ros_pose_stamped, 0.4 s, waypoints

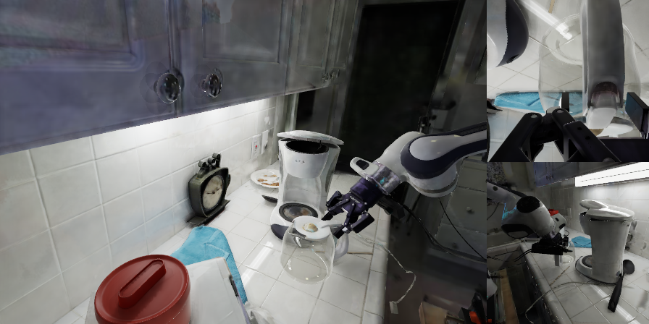R 428 -140 126, 50 48 -72, -69 73 0, 62. Camera 380 523 550, 41 -84 -36, -89 -46 4
pose: {position: {x: 0.4277, y: -0.1395, z: 0.1261}, orientation: {x: -0.343, y: 0.862, z: 0.138, w: 0.346}}
gripper: {position: 0.0615}

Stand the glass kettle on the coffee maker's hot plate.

pose: {position: {x: 0.4278, y: -0.1393, z: 0.1258}, orientation: {x: -0.343, y: 0.862, z: 0.138, w: 0.347}}
gripper: {position: 0.0580}
